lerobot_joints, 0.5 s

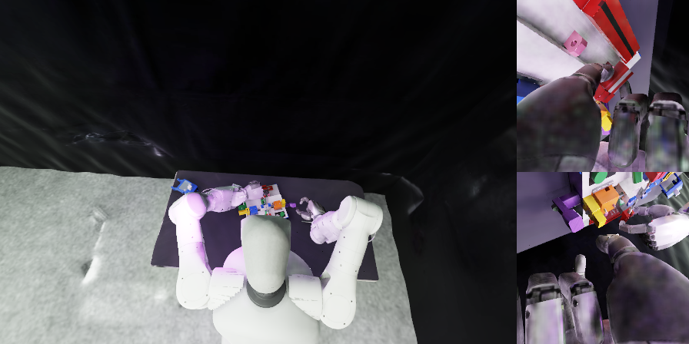R joints 128 -16 -88 114 27 -60 40, 461 -169 151, 37 60 -71, -86 51 -2, 26, tips -39 -77 199, -35 -109 197, -18 -75 99, 1 -78 91, 19 -87 80. L joints 103 -22 -52 74 -131 -34 -17, 553 36 97, 58 -22 -78, 30 -84 46, 16, tips -40 84 194, -40 109 195, -17 75 101, 3 76 93, 21 82 84. Camera -86 36 1324, 53 2 -85, 8 -100 2
{"right_j1.pos": 128.0, "right_j2.pos": -15.8, "right_j3.pos": -87.6, "right_j4.pos": 114.2, "right_j5.pos": 27.1, "right_j6.pos": -59.6, "right_j7.pos": 39.5, "right_grip.pos": 28, "right_thumb_x.pos": -39.0, "right_thumb_y.pos": -77.3, "right_thumb_z.pos": 198.5, "right_index_x.pos": -35.2, "right_index_y.pos": -109.5, "right_index_z.pos": 196.8, "right_middle_x.pos": -17.6, "right_middle_y.pos": -74.7, "right_middle_z.pos": 98.9, "right_ring_x.pos": 1.1, "right_ring_y.pos": -78.3, "right_ring_z.pos": 90.5, "right_little_x.pos": 19.3, "right_little_y.pos": -86.8, "right_little_z.pos": 80.1, "left_j1.pos": 102.6, "left_j2.pos": -22.3, "left_j3.pos": -52.3, "left_j4.pos": 73.6, "left_j5.pos": -131.2, "left_j6.pos": -34.4, "left_j7.pos": -17.3, "left_grip.pos": 17, "left_thumb_x.pos": -40.3, "left_thumb_y.pos": 83.6, "left_thumb_z.pos": 194.1, "left_index_x.pos": -40.0, "left_index_y.pos": 108.5, "left_index_z.pos": 195.1, "left_middle_x.pos": -16.6, "left_middle_y.pos": 74.8, "left_middle_z.pos": 100.8, "left_ring_x.pos": 2.8, "left_ring_y.pos": 75.5, "left_ring_z.pos": 92.7, "left_little_x.pos": 20.6, "left_little_y.pos": 82.5, "left_little_z.pos": 84.1}

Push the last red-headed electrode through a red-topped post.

{"right_j1.pos": 128.0, "right_j2.pos": -15.8, "right_j3.pos": -87.6, "right_j4.pos": 114.2, "right_j5.pos": 27.1, "right_j6.pos": -59.6, "right_j7.pos": 39.5, "right_grip.pos": 29, "right_thumb_x.pos": -38.9, "right_thumb_y.pos": -77.5, "right_thumb_z.pos": 198.5, "right_index_x.pos": -35.1, "right_index_y.pos": -109.2, "right_index_z.pos": 196.7, "right_middle_x.pos": -17.6, "right_middle_y.pos": -74.7, "right_middle_z.pos": 98.9, "right_ring_x.pos": 1.1, "right_ring_y.pos": -78.3, "right_ring_z.pos": 90.5, "right_little_x.pos": 19.3, "right_little_y.pos": -86.8, "right_little_z.pos": 80.1, "left_j1.pos": 92.2, "left_j2.pos": -24.5, "left_j3.pos": -48.7, "left_j4.pos": 66.1, "left_j5.pos": -142.9, "left_j6.pos": -50.3, "left_j7.pos": -33.2, "left_grip.pos": 40, "left_thumb_x.pos": -42.6, "left_thumb_y.pos": 79.3, "left_thumb_z.pos": 196.1, "left_index_x.pos": -41.0, "left_index_y.pos": 111.4, "left_index_z.pos": 196.4, "left_middle_x.pos": -16.6, "left_middle_y.pos": 74.8, "left_middle_z.pos": 100.8, "left_ring_x.pos": 2.8, "left_ring_y.pos": 75.5, "left_ring_z.pos": 92.7, "left_little_x.pos": 20.6, "left_little_y.pos": 82.5, "left_little_z.pos": 84.1}
